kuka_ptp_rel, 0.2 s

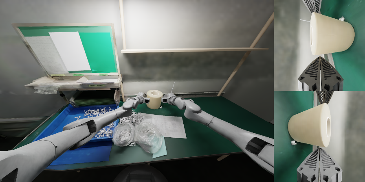R joints -30 -54 -38 -107 -35 -32 26, 731 -275 142, 88 6 -47, 47 3 88, 0. L joints 8 22 66 -83 41 28 -17, 767 -66 141, 85 -38 -37, -34 15 -93, 0. Base. Camera 53 25 652, 84 0 -54, -1 -100 -1

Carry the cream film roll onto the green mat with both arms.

R: PTP_REL {A1 0.40, A2 0.14, A3 -0.37, A4 0.08, A5 -0.10, A6 0.34, A7 0.00}
L: PTP_REL {A1 -0.02, A2 -0.81, A3 0.07, A4 0.62, A5 0.13, A6 0.00, A7 0.00}
